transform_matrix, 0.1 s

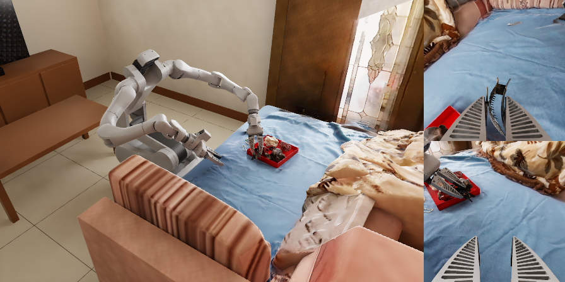R 589 -116 175, 58 47 -67, 67 -74 5, 61. L 685 153 103, 46 -59 -67, -86 -47 -17, 36. Camera 1319 -1300 1257, -46 69 -56, 83 55 0
right matrix: 0.472 0.668 0.576 0.589 0.472 -0.743 0.474 -0.116 0.744 0.048 -0.666 0.175; gripper: 0.061
left matrix: 0.216 -0.864 0.455 0.685 -0.653 -0.474 -0.591 0.153 0.726 -0.170 -0.666 0.103; gripper: 0.036

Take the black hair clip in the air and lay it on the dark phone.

right matrix: 0.341 0.723 0.601 0.591 0.569 -0.667 0.480 -0.101 0.748 0.178 -0.639 0.177
left matrix: 0.278 -0.854 0.440 0.682 -0.635 -0.507 -0.582 0.142 0.720 -0.117 -0.684 0.113; gripper: 0.031
